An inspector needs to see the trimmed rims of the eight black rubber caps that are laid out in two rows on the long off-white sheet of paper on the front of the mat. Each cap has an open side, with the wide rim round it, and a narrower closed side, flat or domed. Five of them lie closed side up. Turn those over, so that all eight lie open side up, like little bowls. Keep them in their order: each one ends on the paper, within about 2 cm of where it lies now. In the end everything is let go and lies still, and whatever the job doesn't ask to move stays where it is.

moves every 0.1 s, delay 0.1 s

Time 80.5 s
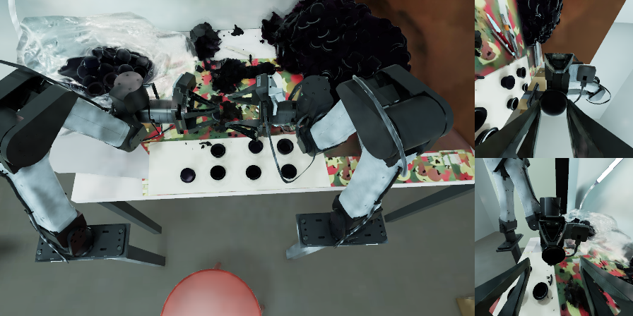C567 R494642338400501505505502600073 L489645339600502497502400505040

L500493497504502498500
L500496498502502499500
L500498499
L500498499
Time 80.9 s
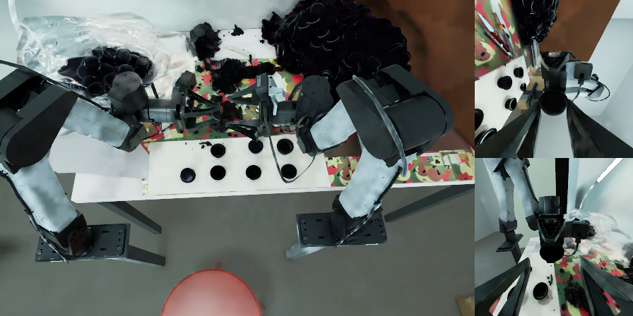C567 R494642338400501505505502600073 L489644338600501495501400503040

hold
L501498500
hold
L500498501
hold
L501498501
hold
L501498501
R492503500500501499500 L500499500
R484506501499502498500
R481507502499502498500
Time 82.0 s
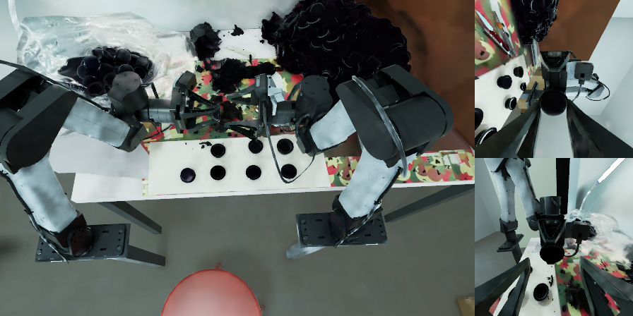C567 R492642337400501503503502600073 L489644338600501495501400503040

R484507505499503498500
R491508507499504498495
R495510507499504498495
R498508505499503499492
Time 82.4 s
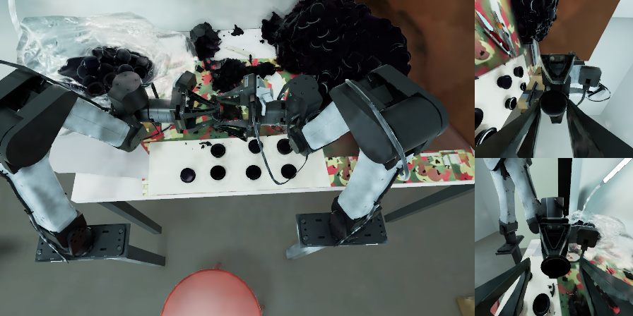C567 R487641337400500503503501600071 L489644338600501495501400503040

R500505503499501499492
R501505503499501499492
R501505503499501499492
R501505503499501499492
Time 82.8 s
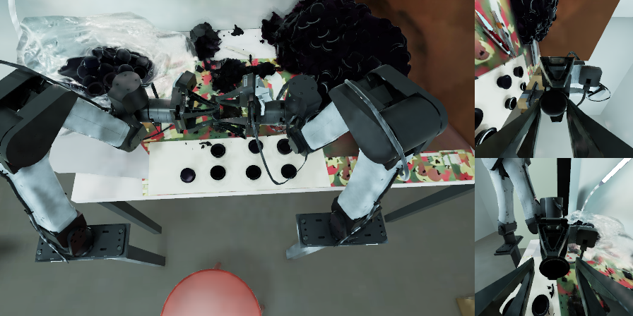C567 R487641337400500504504501600058 L489643338600501495501400502040

R501506503499501499492
R501505503499501499492
R501505503499501499492
R501505503499501499492
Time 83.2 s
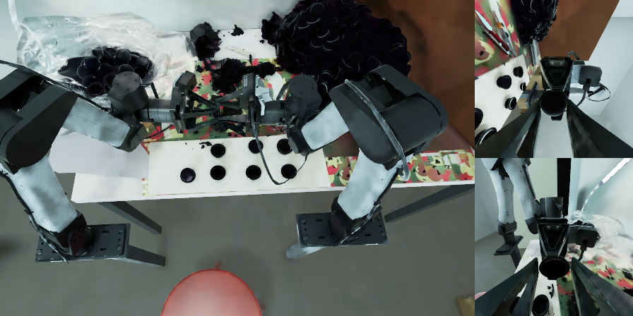C567 R487641337400500504504501600047 L489643338600501495501400502040

R501506503499501499492
R501506503499501499492
R501506503499501499492
R501506503499501499492
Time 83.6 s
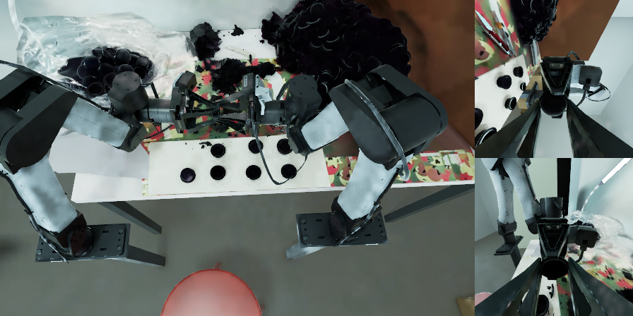C567 R487641337400500504504501600039 L489643338600501495501400502040

R501506503499501499495
R500505502499501499495
R500505501499501499506 L500500500500500500516
R500505500 L500500500500500500516
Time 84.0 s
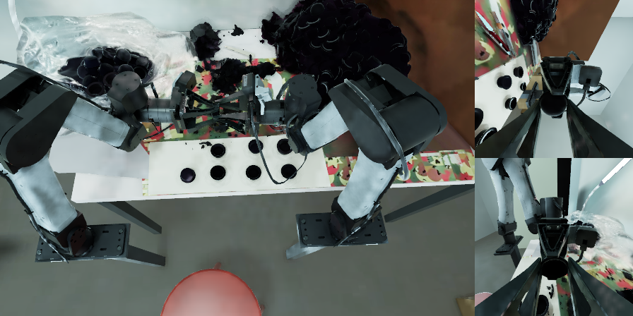C567 R487641338400500504504501600039 L489643338600501495501400502045

R501505501 L500500500500500500511
R501504501
R501504501
R500503500
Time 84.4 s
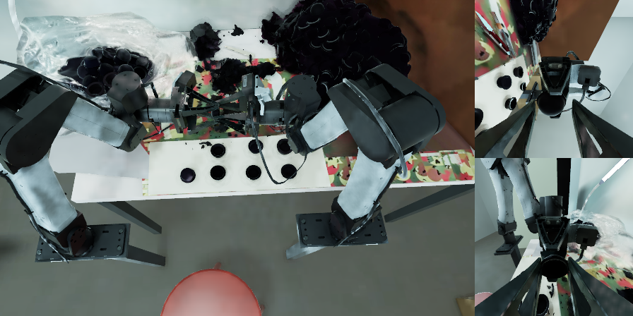C567 R487642338400501504504502600039 L489643338600501495501400502055

R502502500499501496500 L495500500500496500518
R504502500499501493500 L490499501499493500518
R506504499498502486500 L477496503499486501510
R506504497499503481500 L466495508499480501500
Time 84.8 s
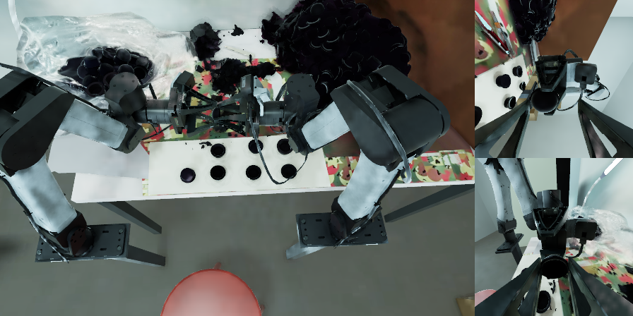C567 R487643337400506504504503600039 L487642337600500498500400501072

R500511495497504478500 L459492512499478501500
R494523492494504475500 L457492514498478501500
R492531490492503477500 L464497513497482501500
R490532489492503477500 L464498512496484501500
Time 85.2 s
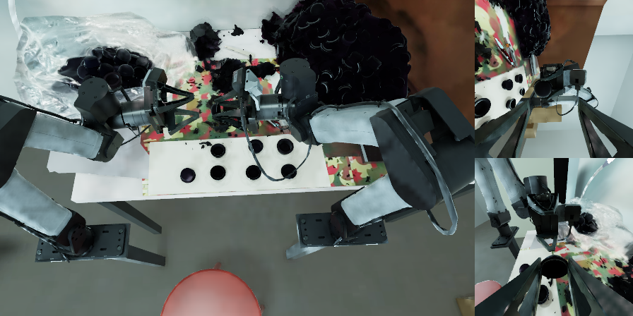C567 R486642337403522508508502600039 L475636339599499516499400498073

R490527491494504477500 L463499512494485502500
R489518493497504480500 L465500510494487502500
R488515494498504480500 L464498509494488502500
R488517494498504480500 L464500508493489501500
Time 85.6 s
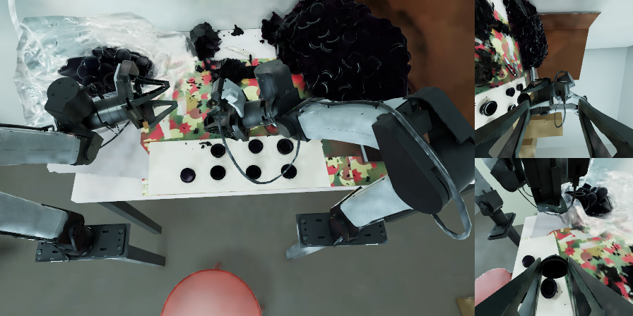C567 R480650334411544507511507599039 L463629343595497532499400495073

R489516495498504481500 L466504507492490501500
R489519495497504480500 L466502506492492501500
R490523495496504479500 L465501505491493501500
R491522495496504480500 L468501505491494501500
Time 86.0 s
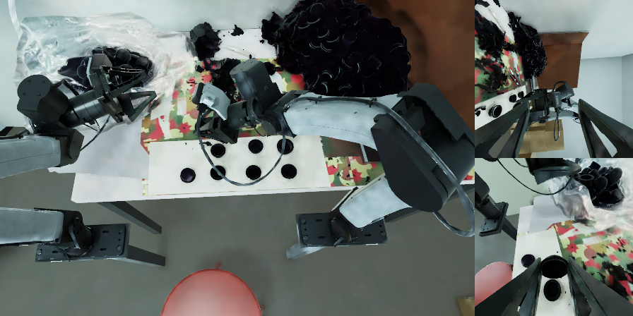C567 R474653333420559508514506599039 L450626346590497543500400495073

R491522495496504480500 L468497505492494500500
R491522495496505479500 L467494507493494500500
R492520495496505481500 L469493508495494500500
R491523494496505479500 L472492507495495499500
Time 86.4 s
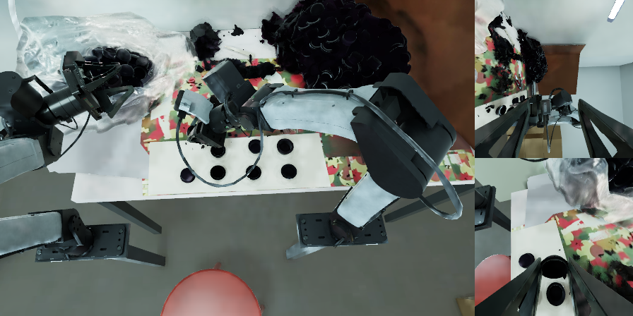C567 R470658332431572508517505598039 L440622348586499551500400497073

R492527493495506476500 L475494506495497499500
R492529494494506473500 L483498504495498499500
R496530493494506471500 L491500503495500499500
R505527494494506471500 L499503501495501499500
